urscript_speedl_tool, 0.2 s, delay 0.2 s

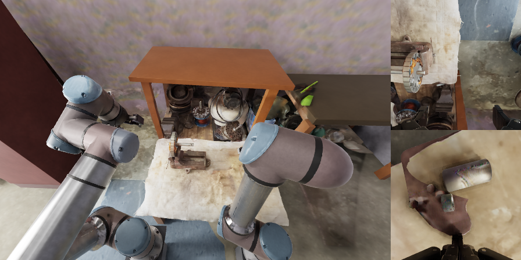R 343 880 550, -1 100 0, -54 -1 -84, 0. L -292 473 496, 0 87 49, -100 -1 1, 87. Camera 895, -1 71 70, 100 1 0

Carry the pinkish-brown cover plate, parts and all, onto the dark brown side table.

speedl(in_tool([0.000, 0.000, 0.000, 0.00, 0.00, 0.00]), a=5) # right
rq_move(254) # right
speedl(in_tool([0.000, 0.000, 0.000, 0.00, 0.00, 0.00]), a=5) # left
rq_move(0) # left
